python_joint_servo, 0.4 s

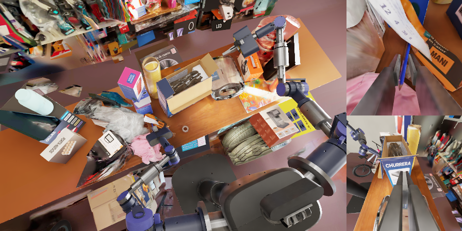R joints 150 -67 -64 -45 54 112 -82, 669 -291 411, 6 87 -49, 100 -7 0, 0. L joints 68 76 -27 -79 18 74 -85, 527 248 28, 68 12 -72, 7 -99 -11, 15. Camera 156 256 1472, 27 -12 -96, -40 -92 0
right.servo_j([2.610, -1.162, -1.109, -0.786, 0.950, 1.963, -1.438])
right.gripper.move(0.000)
left.servo_j([1.189, 1.324, -0.465, -1.384, 0.321, 1.294, -1.475])
left.gripper.move(0.015)

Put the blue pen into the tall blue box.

left.servo_j([1.184, 1.329, -0.463, -1.359, 0.325, 1.281, -1.480])
left.gripper.move(0.014)
